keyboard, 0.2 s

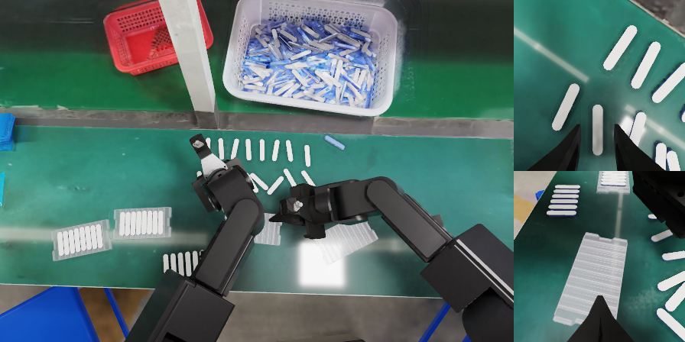R 34 855 145, -81 58 -9, -11 0 99, 0. L -86 868 230, -23 91 35, 84 1 54, 29. Camera 896, 0 96 28, 100 0 0

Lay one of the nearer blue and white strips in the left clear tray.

L> f4
